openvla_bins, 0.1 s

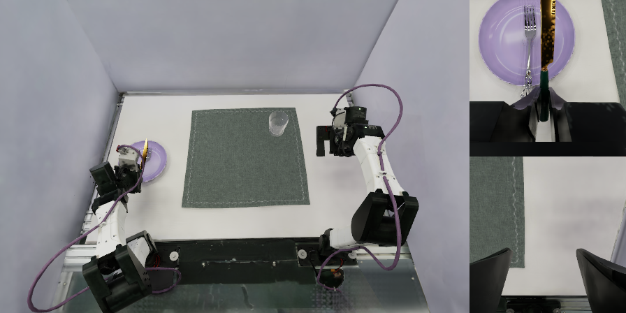R 352 -20 937, -2 3 100, 100 -3 2, 91. L -355 81 956, 9 -36 93, 99 14 -5, 13. Camera 957, 0 -51 -86

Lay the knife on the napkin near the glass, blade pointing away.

128 128 128 128 128 128 253 139 126 127 126 130 128 0
